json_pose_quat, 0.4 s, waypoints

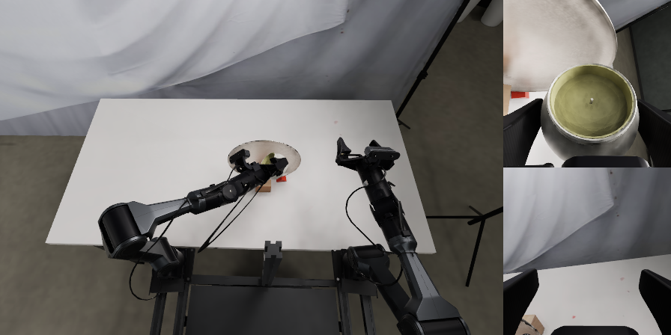R 289 -275 320, 98 10 -18, 6 -97 -22, 100. L 264 -33 230, 62 -63 -47, -7 -64 77, 87. Camera -151 15 994, 47 2 -88, 1 -100 -2
{"right": {"position": [0.289, -0.275, 0.320], "rotation": [0.104, -0.768, 0.049, -0.630], "gripper": 0.100}, "left": {"position": [0.264, -0.033, 0.230], "rotation": [0.413, 0.850, 0.110, 0.309], "gripper": 0.087}}

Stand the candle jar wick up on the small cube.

{"right": {"position": [0.229, -0.297, 0.228], "rotation": [0.004, -0.887, -0.008, -0.462]}, "left": {"position": [0.254, -0.023, 0.160], "rotation": [0.237, 0.875, -0.069, 0.417], "gripper": 0.070}}
